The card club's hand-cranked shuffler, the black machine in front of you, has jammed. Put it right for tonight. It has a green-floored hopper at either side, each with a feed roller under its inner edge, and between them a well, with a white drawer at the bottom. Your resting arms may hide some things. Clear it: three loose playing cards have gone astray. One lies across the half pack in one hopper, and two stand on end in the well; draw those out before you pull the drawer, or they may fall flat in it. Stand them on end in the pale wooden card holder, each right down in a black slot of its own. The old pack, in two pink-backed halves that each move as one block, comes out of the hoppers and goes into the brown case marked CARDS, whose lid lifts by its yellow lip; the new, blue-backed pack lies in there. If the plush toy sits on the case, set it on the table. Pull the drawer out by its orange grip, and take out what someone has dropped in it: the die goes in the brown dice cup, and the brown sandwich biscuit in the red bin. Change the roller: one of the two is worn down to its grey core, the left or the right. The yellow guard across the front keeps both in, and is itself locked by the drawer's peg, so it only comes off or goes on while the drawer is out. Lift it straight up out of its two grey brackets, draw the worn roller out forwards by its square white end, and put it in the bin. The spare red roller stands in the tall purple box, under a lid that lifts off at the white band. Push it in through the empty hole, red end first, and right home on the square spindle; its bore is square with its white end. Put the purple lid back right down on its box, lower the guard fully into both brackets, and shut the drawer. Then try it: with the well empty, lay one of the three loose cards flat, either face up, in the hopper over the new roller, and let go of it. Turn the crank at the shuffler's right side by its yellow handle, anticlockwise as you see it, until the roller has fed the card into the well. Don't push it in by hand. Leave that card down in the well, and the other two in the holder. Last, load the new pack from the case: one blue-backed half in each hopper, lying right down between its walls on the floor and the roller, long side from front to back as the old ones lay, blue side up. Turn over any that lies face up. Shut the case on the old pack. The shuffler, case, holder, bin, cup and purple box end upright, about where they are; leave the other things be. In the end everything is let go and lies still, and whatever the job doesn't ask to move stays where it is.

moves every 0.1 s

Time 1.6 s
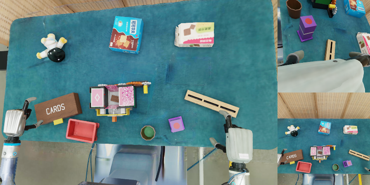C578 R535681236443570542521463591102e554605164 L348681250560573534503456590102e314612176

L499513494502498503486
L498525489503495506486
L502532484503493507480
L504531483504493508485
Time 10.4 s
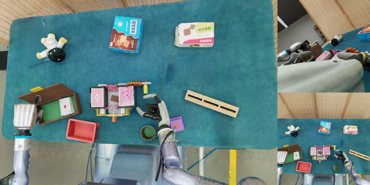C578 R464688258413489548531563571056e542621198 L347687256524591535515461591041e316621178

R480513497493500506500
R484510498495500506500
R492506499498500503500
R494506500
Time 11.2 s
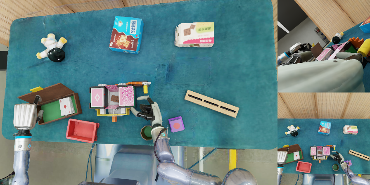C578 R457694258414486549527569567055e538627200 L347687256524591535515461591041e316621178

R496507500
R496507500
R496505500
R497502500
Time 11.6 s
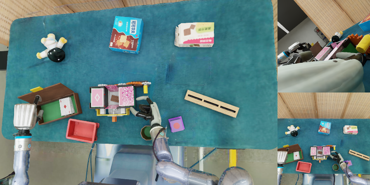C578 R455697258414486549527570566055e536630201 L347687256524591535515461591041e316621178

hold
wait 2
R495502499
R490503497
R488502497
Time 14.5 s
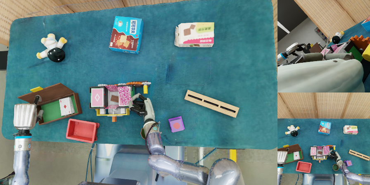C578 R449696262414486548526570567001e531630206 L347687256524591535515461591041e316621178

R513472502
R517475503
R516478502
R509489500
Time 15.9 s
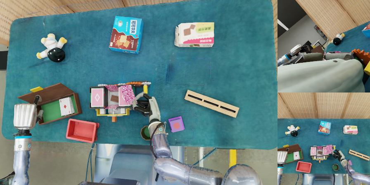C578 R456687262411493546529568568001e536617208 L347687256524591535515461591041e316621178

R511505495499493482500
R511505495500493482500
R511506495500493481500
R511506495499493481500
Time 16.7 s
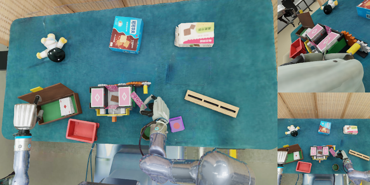C578 R465692257413543525546549574001e521599221 L347687256524591535515461591041e316621178

R512507496499493481500
R512507497499494482500
R512509497498494482500
R512509497498493481500
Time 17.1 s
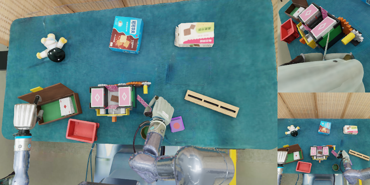C578 R470695255424563517549539578001e512595225 L347687256524591535515461591041e316621178

R512509498498493482500
R513510499498493482500
R514511499498494481500
R514512499498494482500
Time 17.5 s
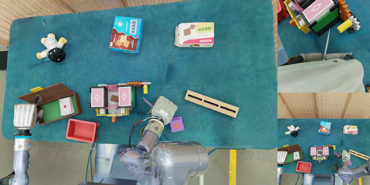C578 R476700254446584506550527582001e500596228 L347687256524591535515461591041e316621178

R515510500497494482500
R517509501497494481500
R518506501497494482500
R521504500496495482500
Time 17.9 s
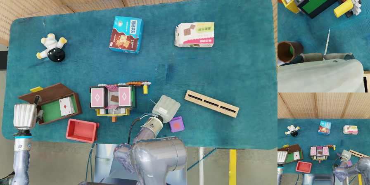C578 R484703254470595496548518586001e491598229 L347687256524591535515461591041e316621178

R524501503497496481500
R524499503497495481500
R527496503496496481500
R529494504496497481500
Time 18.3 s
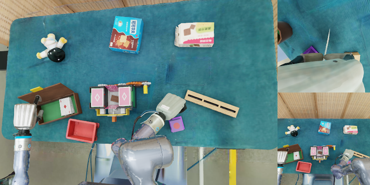C578 R495702255499599489546510588001e485600229 L347687256524591535515461591041e316621178

R531492505496497482500
R532490505496497482500
R519493504498498489500
R518493503498498489500
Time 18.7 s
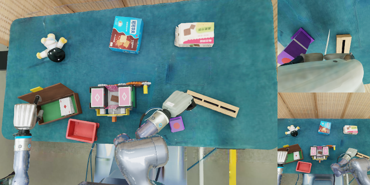C578 R506699256521596484544506589001e482602229 L347687256524591535515461591041e316621178

R527489504496497484500
R520492504498499489500
R519493504497499489500
R527491504493497484500
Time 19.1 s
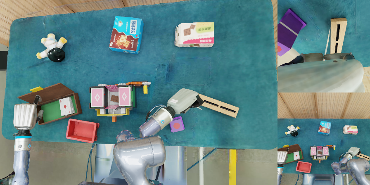C578 R514696257537591479542503590001e481604229 L347687256524591535515461591041e316621178

R530491505493498483500
R528493505492498483500
R523496505490498484500
R519498504488498485500
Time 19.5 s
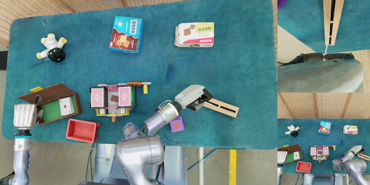C578 R527692260562572468540507591001e480610228 L347687256524591535515461591041e316621178

R515503504487498487500
R512507504486499488500
R507511502491500493500
R502512501497500497500
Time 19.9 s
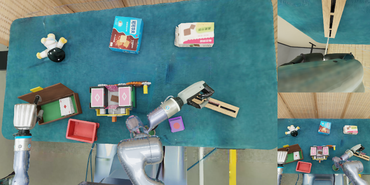C578 R531695261571556458540516590001e479617226 L347687256524591535515461591041e316621178

R502510500498500498500
R501508501498500498500
R501507501498499498500
R501508500498499499500
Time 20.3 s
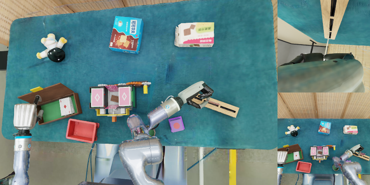C578 R531699261573553457540518590001e479622225 L347687256524591535515461591041e316621178

R502507501498500498500
R501505502
R500503501
hold
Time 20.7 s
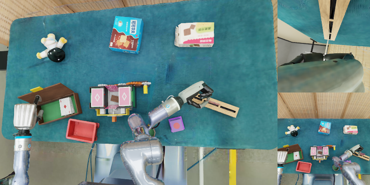C578 R532700261573552456541519589001e479624224 L347687256524591535515461591041e316621178

hold
hold
R500501501
R499502500
R499505500
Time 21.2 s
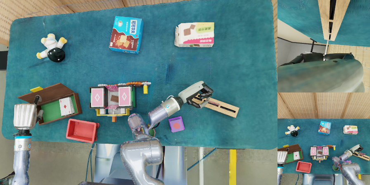C578 R532701261573552456541518589001e478625224 L347687256524591535515461591041e316621178

R500506501
R500507500
R500505500
R500506500
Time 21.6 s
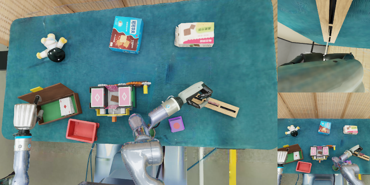C578 R532703261573552456541518589001e479628223 L347687256524591535515461591041e316621178

R500506501
R501507500500499503500
R502506499501500505500
R504505499502500505500
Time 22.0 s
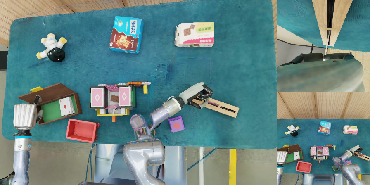C578 R532706261571555457540519590001e480627223 L347687256524591535515461591041e316621178

R503504500502500504500
R503504499501500505500
R504504500503500507500
R504505499503500507500
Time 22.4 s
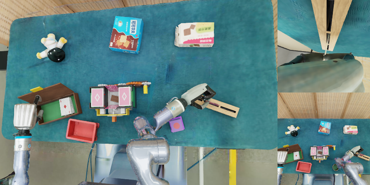C578 R534708260566563459538519590001e483624225 L347687256524591535515461591041e316621178

R504505499502500506500
R502502500501500504500
R500500500500500500500
R500500500500500500500
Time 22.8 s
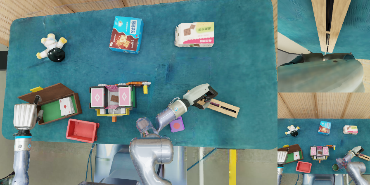C578 R535709260564566460537519591001e485622226 L347687256524591535515461591041e316621178

hold
hold
hold
hold
R500500500500500500529
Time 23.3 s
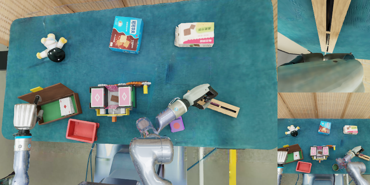C578 R535709260564566460538519591005e485622226 L347687256524591535515461591041e316621178

R500500500500500500529
R500500500500500500518
R500500500500500500505
hold
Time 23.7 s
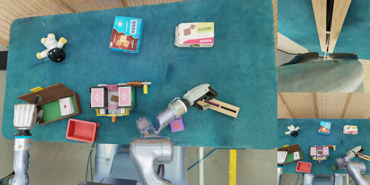C578 R535709260563566460538519591023e485621226 L347687256524591535515461591041e316621178

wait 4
R497485502
R494470504
R496454506
R499448502
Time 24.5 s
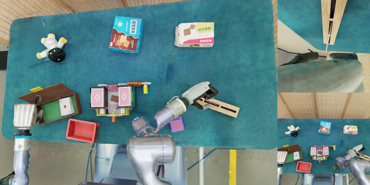C578 R533695261564566460537520591023e487610228 L347687256524591535515461591041e316621178

R500453502
R499462502
R499480500
R500493501
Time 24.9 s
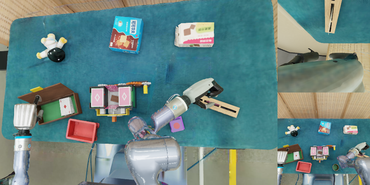C578 R533683262564566460538519591023e489598229 L347687256524591535515461591041e316621178

hold
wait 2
R493503500500500502500e499499500
R473509503502498508500e496499500
R447516507504497515500e492497499
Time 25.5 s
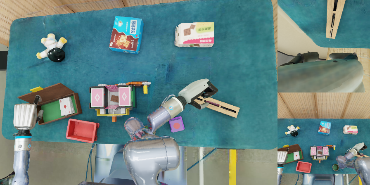C578 R526686262558572462535520592023e488597229 L347687256524591535515461591041e316621178

R423519509504495520500e488497499
R403518506504494525500e486497499
R389513501504494529500e484495498
R381504495503494531500e483495497
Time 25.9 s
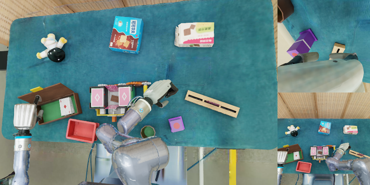C578 R484692264528591471519525595023e482596228 L347687256524591535515461591041e316621178

R379495487501494531500e483495497
R385487481500494530500e484496496
R397481477499495527500e485497496
R415479477498495522500e487497497
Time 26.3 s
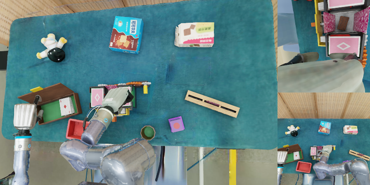C578 R438686256491595471501529596023e476594227 L347687256524591535515461591041e316621178

R437481481498496516500e490498497
R464487488499498510500e494499498
R487495495500500504500e498500499
hold
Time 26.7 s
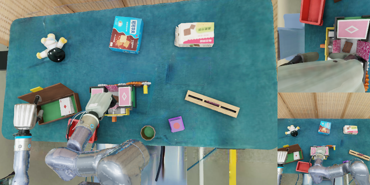C578 R425682252480593470495530595023e474593226 L347687256524591535515461591041e316621178

hold
hold
hold
R499510500500500500492
R499520500500500500492
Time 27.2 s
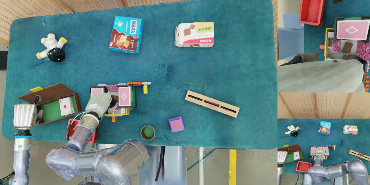C578 R424683252479593470495530595023e473594226 L347687256524591535515461591041e316621178

R501527500499500500493
R502525501
R502521501
R501517502
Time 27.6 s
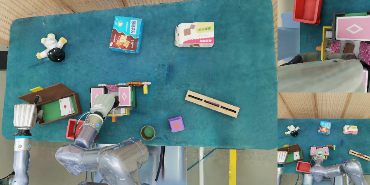C578 R424693252479593469494530595017e472601226 L347687256524591535515461591041e316621178

R501514502
R501511502
R502509502
R502508502
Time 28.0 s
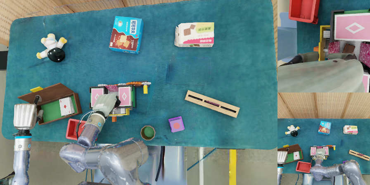C578 R424697252479593469494530595017e471604226 L347687256524591535515461591041e316621178

R501508501
R501508501
R501507502
R502505502
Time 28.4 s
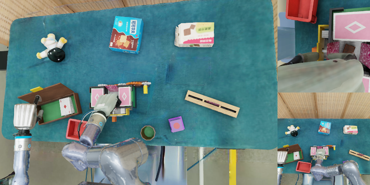C578 R424700252479593469494530595017e471606226 L347687256524591535515461591041e316621178

R501502501
hold
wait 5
R501508500503501499500
R500514501505502499500
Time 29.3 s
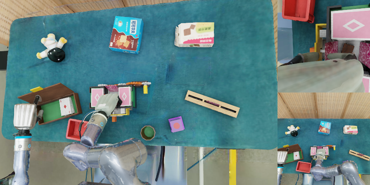C578 R425703253479594472496528596017e470608226 L347687256524591535515461591041e316621178

R500516500
R500514503
R500508502500499500485
R500502500500500500485
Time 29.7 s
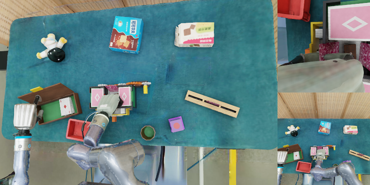C578 R425707253480594474496526596003e468611224 L347687256524591535515461591041e316621178

hold
hold
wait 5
R500491500
R500482501
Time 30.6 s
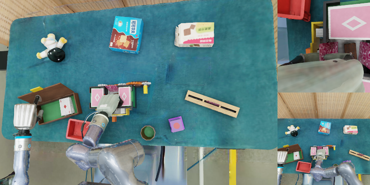C578 R425705253480594473497526596002e468609225 L347687256524591535515461591041e316621178

R499472502
R499466504
R500462506
R500463505
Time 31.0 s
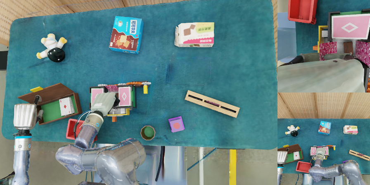C578 R425692254480594473497527596002e470601226 L347687256524591535515461591041e316621178

R500469504
R500475503
R500486502
R500494502
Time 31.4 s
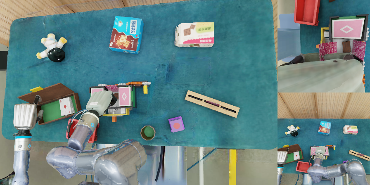C578 R425684255480594473497527596002e472595226 L347687256524591535515461591041e316621178

R500498501
R500498502
R500498502
R500499502
R500499502
hold
R514496506498502499500
R528494511497504498500
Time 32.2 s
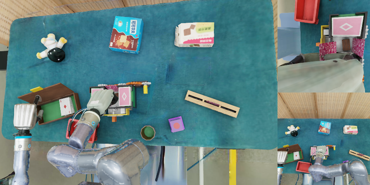C578 R426683255481594472497528596002e473595226 L347687256524591535515461591041e316621178

R525495510497504498500
R525497507496504498500
R529496509496505499500
R535494512496506498500
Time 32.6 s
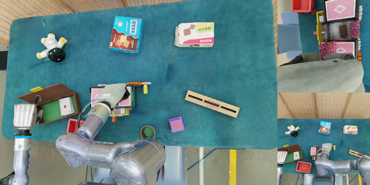C578 R440680261482593469505532594002e483591228 L347687256524591535515461591041e316621178

R523497506496504499500
R522498506497505499500
R529498508496505498500
R535497511496506498500
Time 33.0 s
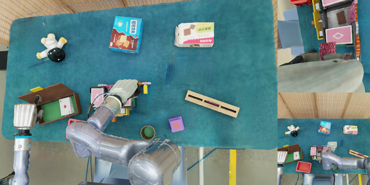C578 R452679264483592465512537592002e490589228 L347687256524591535515461591041e316621178

R524498507497505500500
R524499505497504500500
R530501506496505499500
R536501508496507499500
